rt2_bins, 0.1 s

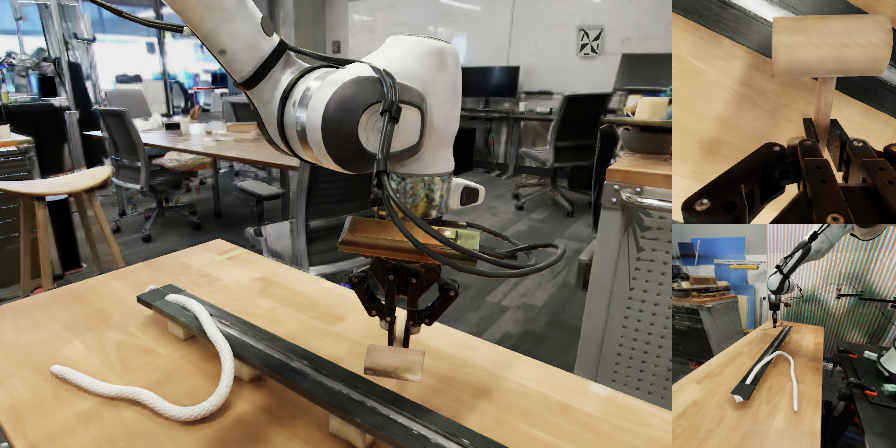R 654 -177 114, -1 3 -100, -44 90 3, 11. Camera 222 -454 430, 71 63 -31, 66 -75 -1

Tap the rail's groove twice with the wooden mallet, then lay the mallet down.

0 128 128 128 128 128 87 255
